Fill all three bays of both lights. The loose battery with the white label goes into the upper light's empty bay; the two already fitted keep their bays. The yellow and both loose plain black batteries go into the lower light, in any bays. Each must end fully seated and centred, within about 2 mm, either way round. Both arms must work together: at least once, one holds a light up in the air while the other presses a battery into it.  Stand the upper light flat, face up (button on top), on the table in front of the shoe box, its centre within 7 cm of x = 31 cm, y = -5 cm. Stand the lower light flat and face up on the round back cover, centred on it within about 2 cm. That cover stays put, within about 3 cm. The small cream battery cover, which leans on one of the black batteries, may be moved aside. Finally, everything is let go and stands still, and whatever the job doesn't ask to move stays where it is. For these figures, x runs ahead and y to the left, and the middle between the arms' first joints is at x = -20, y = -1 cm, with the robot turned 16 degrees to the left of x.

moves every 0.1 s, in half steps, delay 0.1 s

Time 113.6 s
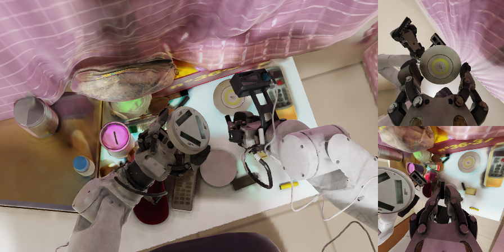C578 R519769309448578535585545527009e609750245 L501755305571456556429458557094e443764195

R454408494492510529492
R449424497493508525492
R451436497496506522492
R471462501499504512492
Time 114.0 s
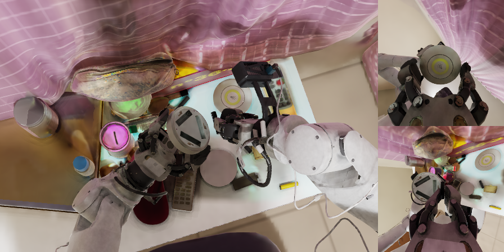C578 R510755308437570533577561518009e604752247 L501755305571456556429458557094e443764195

R489482501e499496510
R498490501
R501492502
R499492502
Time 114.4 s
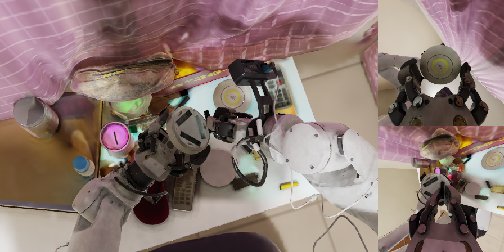C578 R508754308436569533576562518009e602752249 L501755305571456556429458557094e443764195

R499492502
R499494504
R499496502
hold
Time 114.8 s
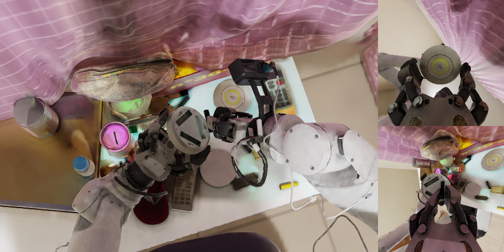C578 R508753308436569534576562518009e602752249 L501755305571456556429458557094e443764195

hold
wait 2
R493514496
R485528494502500501492
R484526490
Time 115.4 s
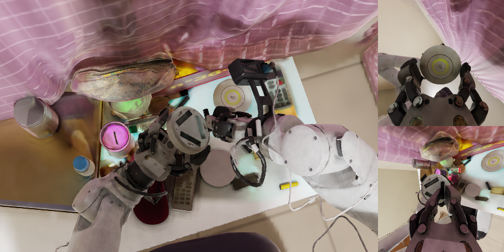C578 R507755308436568536576562519009e602753248 L501755305571456556429458557094e443764195

R490516491
R495508497
R497506497
R499506498500500500514
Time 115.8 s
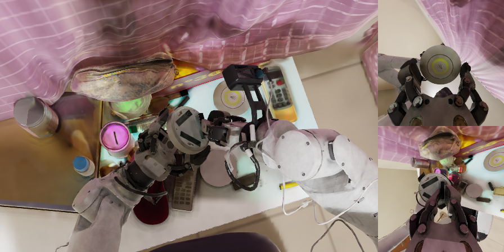C578 R506757307436568535576562519009e601754246 L501755305571456556429458557094e443764195

R499504498500500500505
R499502498
hold
hold
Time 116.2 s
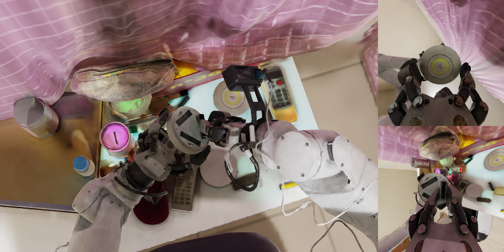C578 R506757307436568535576562519014e601754246 L501755305571456556429458557094e443764195

hold
hold
R501498498490494497500
R502496499480488497500
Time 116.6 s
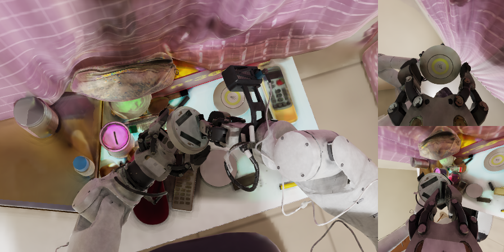C578 R505757306436569534576562519014e601754247 L501755305571456556429458557094e443764195

R505494505479486494500
R508492510481486495500
R506492510479482494493e514448557
R506494510475480493493e513440561
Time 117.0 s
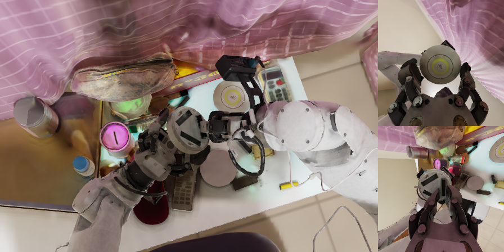C578 R506756305435575514576563517012e601749255 L501755305571456556429458557094e443764195

R507498514487490494500
R499500510
R496506499
R494508498e517482505
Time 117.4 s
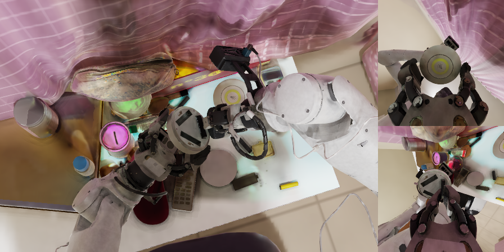C578 R506756306436577503576562517004e602742262 L501755305571456556429458557094e443764195

R492510498e521476508
R498512501
R496510499
R495510497
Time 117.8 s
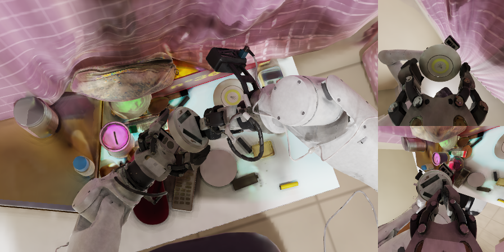C578 R504758306436577503576563518004e604740263 L501755305571456556429458557093e443764195

R497508497e510490503
R499506498e510488503
hold
hold
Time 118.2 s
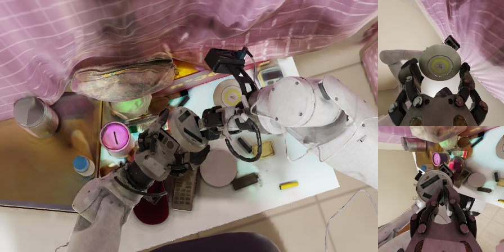C578 R504759306436577503576563517004e605739263 L501755305571457556429458557092e443764195

hold
R504496499
R510490501
R515482506
R516474510e521470508
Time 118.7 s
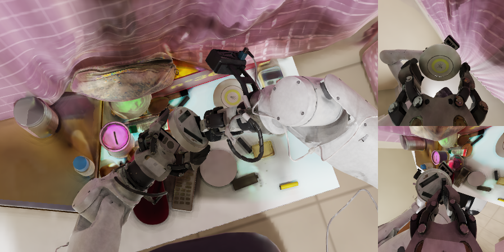C578 R505758305436577502576562517004e606738263 L501755305571456556429458557092e443764195

R510480509e517474507
R508492508
R501496502
R501496504
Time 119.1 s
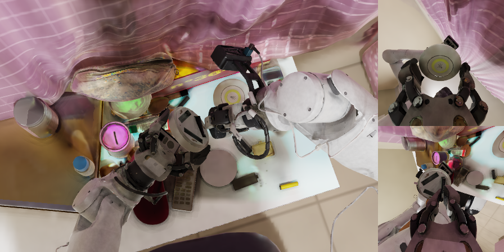C578 R507756306436577502576562517004e608735264 L501755305571456555429458557092e443764195

R499496504
R499496504
R499496502
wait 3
R501504502490496508500
R501508504479490515500
R501516511475490518500
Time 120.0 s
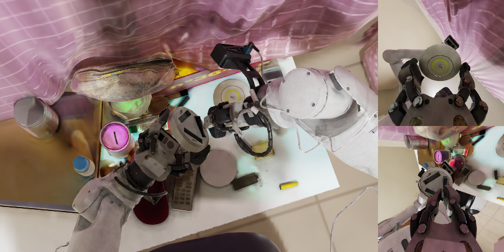C578 R507755306433574497573566517004e608735264 L501755305571456556429458557092e443764195

R499516510474490520500
R498514506485496510500e505490505
R496512501e513480506
R497508497
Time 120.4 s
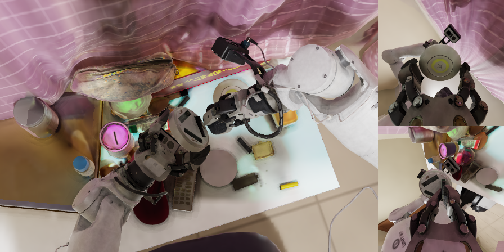C578 R506758308426566485565575511004e606736265 L501755305571456556429458557092e443764195

R493508494
R491508494
R489510493
R491510494e505490503
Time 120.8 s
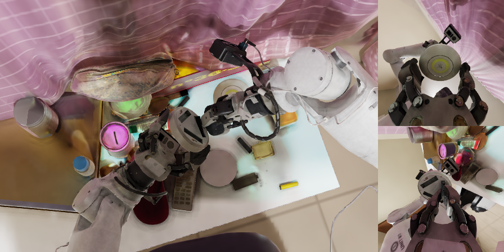C578 R505759307427566485565575511004e607735265 L501755305571456556429458557092e443764195

R493510494e507488504
R498506493
R498504493
R498504493
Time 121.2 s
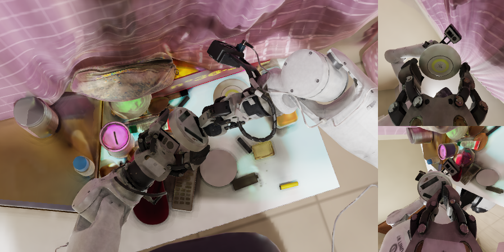C578 R504760307427566485565575511004e608733266 L501756305571457556429458557092e443764195

R498504493
R498504493
R500504494
R499502496
R499502496
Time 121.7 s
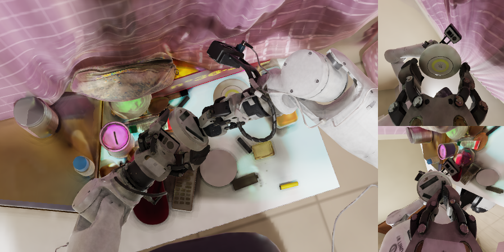C578 R504760307427566485565575511004e608733266 L501755305571457556429458557092e443764195

R499502496
R499502496
R499502496
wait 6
R504496501
R510490503
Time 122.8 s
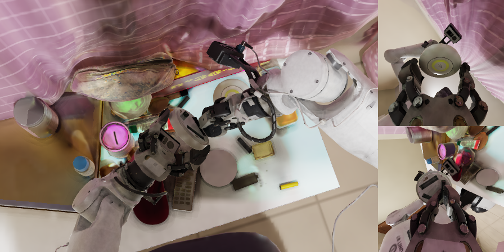C578 R504760306427566485565575511004e608733266 L501755305571456556429458557091e443764195

R516484508
R520480518
R513484520
R508490517
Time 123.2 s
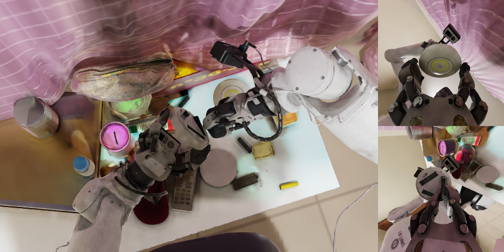C578 R506758306427566483565575511004e609732266 L501755305571456555429458557091e443764195

R505494514e506490502
R505494514
R505496514
R505496514
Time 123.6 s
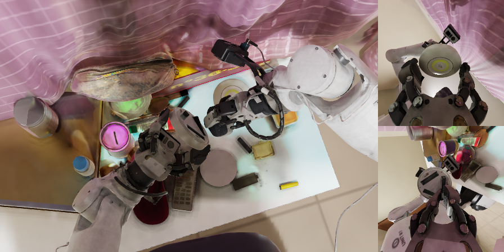C578 R506758306427566483565575511004e609731266 L501755305571456555429458557091e443764195

R504498509
R502498507
hold
hold
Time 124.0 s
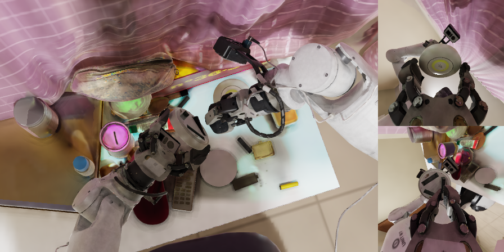C578 R507757308427566484565575511004e609731266 L501755305571456556429458557091e443764195

hold
hold
R498504499489494510500
R496508501481488518500
R497516505477488517500
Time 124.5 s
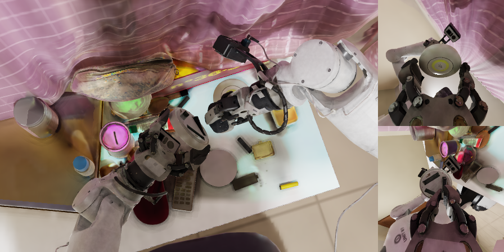C578 R507757308424562479561578510004e608731266 L501755305571456556429458557091e443764195

R495516503475488516500
R494510500485494510500e488494513
R494506500e504484509
R495506497
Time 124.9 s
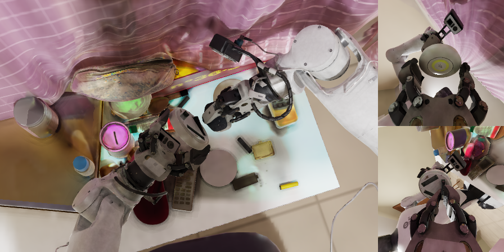C578 R505760308421551467553585503004e604733269 L501755305571456556429458557091e443764195

R491506494
R490504491
R490506489
R492506490e505488503
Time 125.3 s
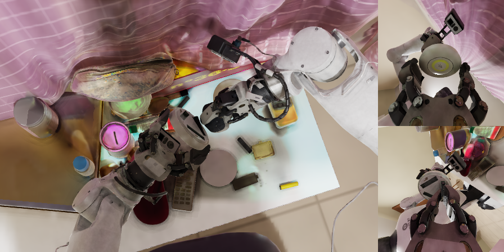C578 R504760308421551467553585503004e605731269 L501755305571456556429458557091e443764195

R492506490e507486506
R494504490
R496502491
R496500491
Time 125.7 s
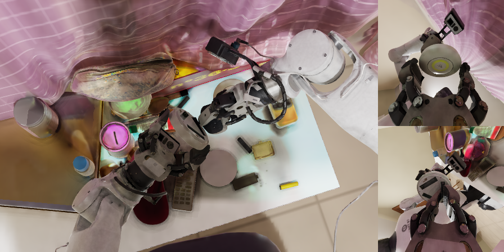C578 R504761307420551468553584503004e606730270 L501755305571457556429458557091e443764195

R496500491
R496500493
R496500493
R496500493
R496500493
R496500493
R498500493
R499500496
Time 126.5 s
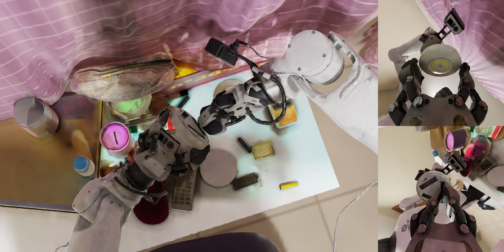C578 R503761307421551467553585503004e606730270 L501755305571456556429458557091e443764195

R499500496
R499500496
R499500496
R499500496
R499500496
R499500496
R499500496
R499500496
R499500496
R506496502500498500512
R511492507500498500512
R508490508510500511540
